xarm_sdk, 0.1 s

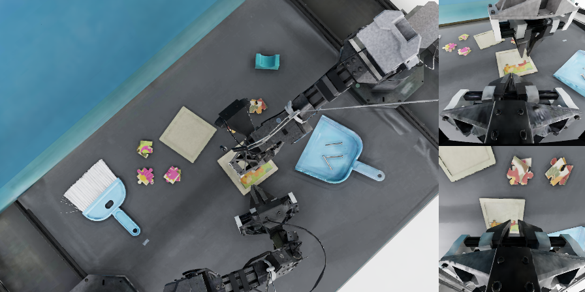R 46 -76 27, 0 2 -100, -4 -100 -2, 16. L -11 -14 16, 84 -28 -47, -32 -95 0, 0. Camera -37 123 1396, 12 -10 -99, -67 -74 0
right.set_servo_cartesian([45.6, -75.9, 27.2, -178.7, 0.2, -2.1])
right.set_gripper_position(203)
left.set_servo_cartesian([-11.0, -14.2, 16.2, 179.8, -62.1, -18.5])
left.set_gripper_position(0)

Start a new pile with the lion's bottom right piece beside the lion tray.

right.set_servo_cartesian([38.7, -63.7, 31.2, -177.7, 0.1, -4.0])
right.set_gripper_position(196)
left.set_servo_cartesian([-8.6, -12.6, 12.3, 180.3, -61.4, -18.0])
